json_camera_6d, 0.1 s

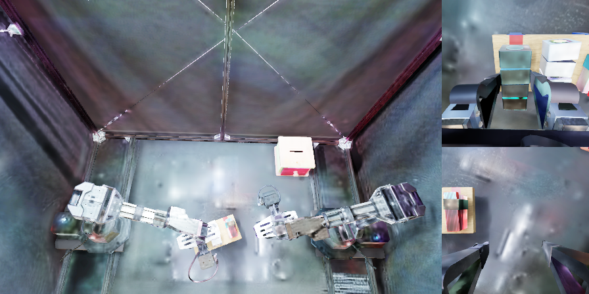R 171 275 1033, -12 17 98, 94 -28 17, 61. L -79 352 1090, -1 46 89, 94 -30 17, 36. Camera 1221, 2 -45 -89
{"right": {"position": [0.171, 0.275, 1.033], "rotation": [-0.306, -0.944, 0.124, 0.944, -0.284, 0.167], "gripper": 0.061}, "left": {"position": [-0.079, 0.352, 1.090], "rotation": [-0.343, -0.834, 0.433, 0.939, -0.299, 0.169], "gripper": 0.036}}

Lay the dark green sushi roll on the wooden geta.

{"right": {"position": [0.171, 0.275, 1.033], "rotation": [-0.306, -0.944, 0.123, 0.944, -0.284, 0.168], "gripper": 0.061}, "left": {"position": [-0.084, 0.354, 1.098], "rotation": [-0.342, -0.839, 0.422, 0.939, -0.288, 0.188], "gripper": 0.050}}
